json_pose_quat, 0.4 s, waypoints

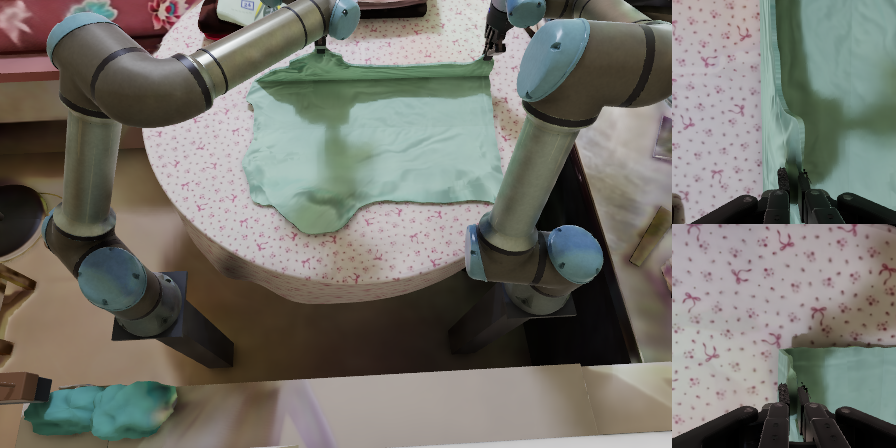R 613 -427 136, -1 0 -100, -100 3 1, 9. L 600 24 202, 3 1 -100, -100 4 -3, 9. Camera -315 28 1122, 41 -2 -91, -5 -100 -1
{"right": {"position": [0.613, -0.427, 0.136], "rotation": [0.003, 0.698, -0.716, -0.001], "gripper": 0.009}, "left": {"position": [0.600, 0.024, 0.202], "rotation": [0.013, -0.694, 0.719, -0.006], "gripper": 0.009}}

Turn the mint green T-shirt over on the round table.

{"right": {"position": [0.641, -0.423, 0.113], "rotation": [0.003, 0.701, -0.713, -0.001], "gripper": 0.000}, "left": {"position": [0.642, 0.024, 0.184], "rotation": [0.017, -0.701, 0.713, -0.013], "gripper": 0.000}}
